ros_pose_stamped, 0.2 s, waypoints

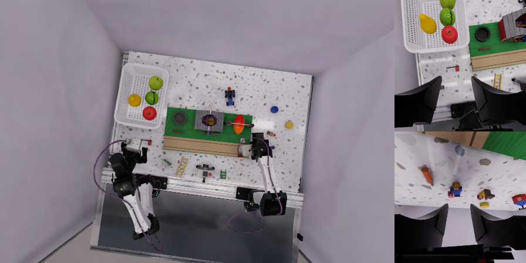R 282 -333 63, 8 -28 -96, 97 26 1, 48. L 205 338 238, 75 -9 -66, -12 -99 0, 67. Camera 274 52 1429, 4 1 -100, 13 -99 -1
right_pose: {position: {x: 0.2819, y: -0.3326, z: 0.0629}, orientation: {x: 0.604, y: 0.784, z: -0.085, w: 0.119}}
right_gripper: {position: 0.0478}
left_pose: {position: {x: 0.2048, y: 0.3383, z: 0.2382}, orientation: {x: 0.908, y: -0.054, z: 0.414, w: 0.027}}
left_gripper: {position: 0.0674}

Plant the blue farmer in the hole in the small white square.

right_pose: {position: {x: 0.2770, y: -0.3331, z: 0.0625}, orientation: {x: 0.605, y: 0.783, z: -0.091, w: 0.113}}
right_gripper: {position: 0.0481}
left_pose: {position: {x: 0.2050, y: 0.3375, z: 0.2386}, orientation: {x: 0.907, y: -0.056, z: 0.416, w: 0.031}}
left_gripper: {position: 0.0668}
